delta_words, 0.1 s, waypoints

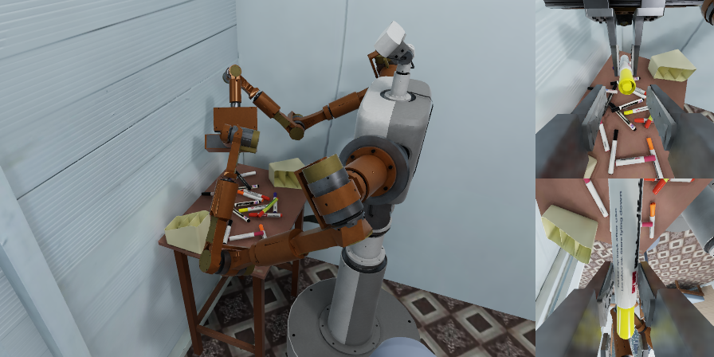R -114 672 1168, 2 83 -55, 100 0 3, 15. L -113 627 1097, -1 62 79, 100 1 1, 29. Camera 971, 0 56 83, 100 0 0

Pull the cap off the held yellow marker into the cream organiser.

R right 1 down 1 away 3 tipright 1 close 15 L right 1 down 12 away 9 tipaway 0
